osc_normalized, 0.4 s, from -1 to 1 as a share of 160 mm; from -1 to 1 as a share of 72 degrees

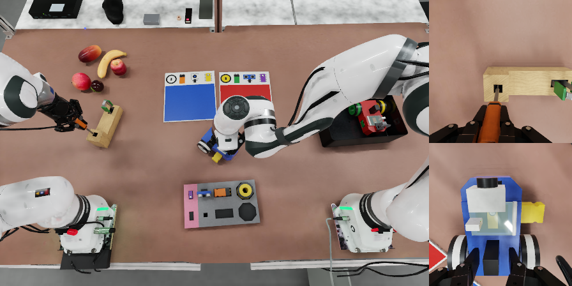R 295 23 77, 14 16 -98, -78 62 -1, 42. L 316 546 174, -2 -10 -100, 97 -24 0, 21. Camera -56 18 936, 36 1 -93, 0 -100 -2

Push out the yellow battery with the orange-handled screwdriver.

[-0.024, -0.112, 0.301, -0.003, 0.018, -0.074, 0.05, -0.002, 0.000, 0.001, 0.000, 0.000, 0.000, 0.99]
